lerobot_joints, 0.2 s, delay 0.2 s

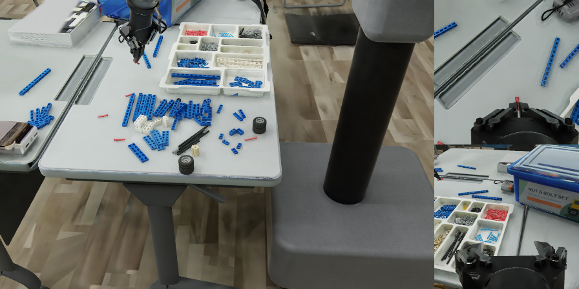R joints -125 68 70 136 31 -27 -25, 290 -334 122, 78 19 -60, 23 -97 -1, 88. L joints 134 77 -68 -79 -123 27 0, 591 17 65, 25 -27 -93, -71 -70 1, 3. Camera 326 934 568, 5 -77 -64, -100 -7 0
{"right_j1.pos": -125.0, "right_j2.pos": 67.8, "right_j3.pos": 69.9, "right_j4.pos": 135.5, "right_j5.pos": 30.6, "right_j6.pos": -27.0, "right_j7.pos": -24.8, "right_grip.pos": 100, "left_j1.pos": 133.5, "left_j2.pos": 76.5, "left_j3.pos": -68.2, "left_j4.pos": -79.5, "left_j5.pos": -122.9, "left_j6.pos": 27.0, "left_j7.pos": 0.4, "left_grip.pos": 3}

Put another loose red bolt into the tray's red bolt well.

{"right_j1.pos": -125.0, "right_j2.pos": 67.8, "right_j3.pos": 69.9, "right_j4.pos": 135.5, "right_j5.pos": 30.6, "right_j6.pos": -27.0, "right_j7.pos": -24.8, "right_grip.pos": 100, "left_j1.pos": 133.3, "left_j2.pos": 79.0, "left_j3.pos": -70.3, "left_j4.pos": -83.2, "left_j5.pos": -121.2, "left_j6.pos": 23.6, "left_j7.pos": -0.5, "left_grip.pos": 0}
